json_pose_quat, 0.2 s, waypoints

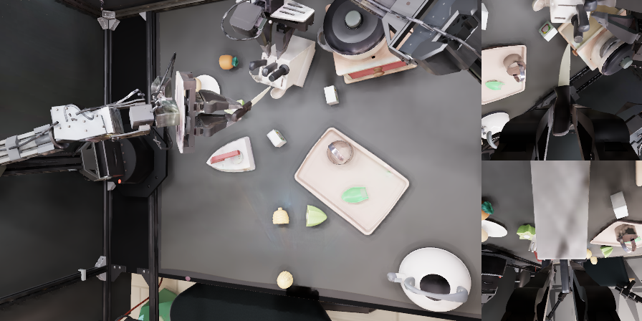R 215 17 149, -68 29 -67, -40 -92 0, 19. L 84 54 260, 14 -71 -68, 80 -33 51, 17. Camera -5 -249 915, 0 41 -91, -1 -91 -41
{"right": {"position": [0.215, 0.017, 0.149], "rotation": [0.081, -0.894, 0.187, 0.400], "gripper": 0.019}, "left": {"position": [0.084, 0.054, 0.260], "rotation": [0.379, 0.806, 0.438, -0.119], "gripper": 0.017}}

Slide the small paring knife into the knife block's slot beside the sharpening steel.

{"right": {"position": [0.215, 0.016, 0.140], "rotation": [0.079, -0.893, 0.189, 0.400]}, "left": {"position": [0.089, 0.056, 0.245], "rotation": [0.370, 0.807, 0.445, -0.118], "gripper": 0.000}}
